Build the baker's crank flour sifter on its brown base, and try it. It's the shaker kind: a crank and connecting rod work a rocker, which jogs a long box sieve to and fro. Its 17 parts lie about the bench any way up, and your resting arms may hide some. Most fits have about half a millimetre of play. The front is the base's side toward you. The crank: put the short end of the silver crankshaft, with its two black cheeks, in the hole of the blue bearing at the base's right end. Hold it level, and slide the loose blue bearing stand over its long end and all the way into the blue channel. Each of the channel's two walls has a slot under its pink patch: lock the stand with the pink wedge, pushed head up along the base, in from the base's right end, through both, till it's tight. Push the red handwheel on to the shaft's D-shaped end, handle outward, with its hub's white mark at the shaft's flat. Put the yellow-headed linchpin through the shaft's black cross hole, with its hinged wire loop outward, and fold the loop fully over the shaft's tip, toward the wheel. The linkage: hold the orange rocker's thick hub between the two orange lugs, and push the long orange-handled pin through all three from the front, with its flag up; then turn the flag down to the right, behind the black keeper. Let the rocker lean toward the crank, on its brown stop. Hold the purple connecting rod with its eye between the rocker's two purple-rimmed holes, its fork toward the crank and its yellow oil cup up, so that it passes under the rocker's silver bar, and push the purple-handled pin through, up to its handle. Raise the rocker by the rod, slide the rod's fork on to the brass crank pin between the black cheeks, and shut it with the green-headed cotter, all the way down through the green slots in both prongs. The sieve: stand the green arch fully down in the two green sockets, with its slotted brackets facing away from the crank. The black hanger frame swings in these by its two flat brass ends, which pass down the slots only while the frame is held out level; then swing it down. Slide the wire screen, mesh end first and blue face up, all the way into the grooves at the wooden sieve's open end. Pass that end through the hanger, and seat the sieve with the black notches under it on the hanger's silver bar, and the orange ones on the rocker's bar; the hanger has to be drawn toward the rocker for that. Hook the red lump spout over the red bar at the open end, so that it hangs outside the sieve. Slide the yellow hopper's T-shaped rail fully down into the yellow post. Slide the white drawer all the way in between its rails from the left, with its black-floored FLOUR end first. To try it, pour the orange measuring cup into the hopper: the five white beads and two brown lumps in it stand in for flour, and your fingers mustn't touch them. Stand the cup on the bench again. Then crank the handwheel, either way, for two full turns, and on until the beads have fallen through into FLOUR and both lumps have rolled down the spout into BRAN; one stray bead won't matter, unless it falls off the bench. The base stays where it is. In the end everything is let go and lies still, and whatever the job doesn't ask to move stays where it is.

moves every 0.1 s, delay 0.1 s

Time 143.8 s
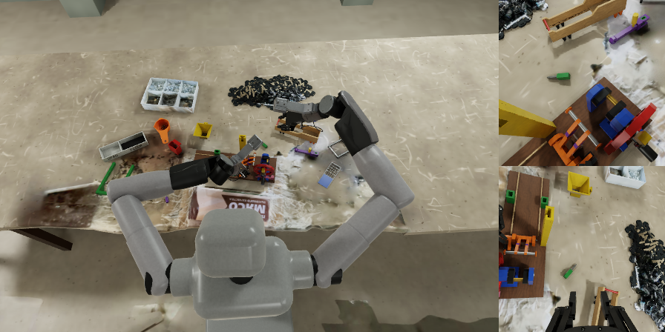C561 R530730426444576533515470594031e600692332 L494768396528584547570516430000e401707338

R563532491491505505500
R562535491490506505500e514521488
R560540492490506505500
R556541493491505505500
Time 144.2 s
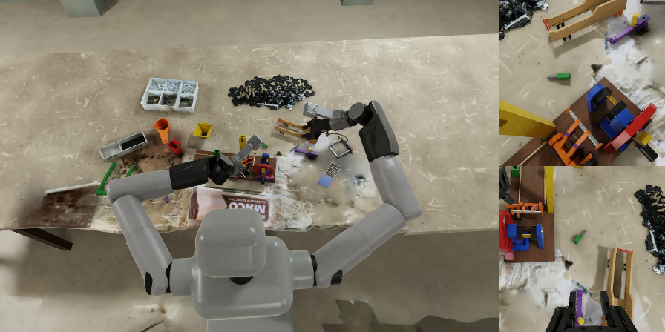C561 R554742422442577526522484596031e607698327 L494768396528584547570516430000e401707338

R550546494490505504500
R544548495491505504500
R524543498493504502500
R509537501495502501500
